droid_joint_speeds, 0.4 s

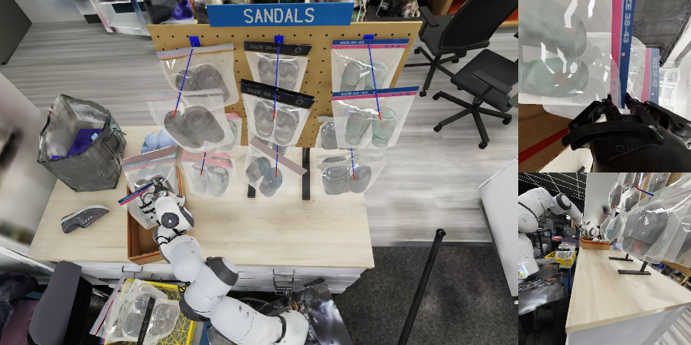R joints -140 -50 154 -86 10 191 99, 853 291 175, 86 14 -48, 47 13 87, 35. Camera 10 -1 1447, 48 -12 -87, -35 -94 -6

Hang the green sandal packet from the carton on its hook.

[0.12, 0.31, -0.12, -0.06, -0.06, -0.26, -0.01, 1.00]
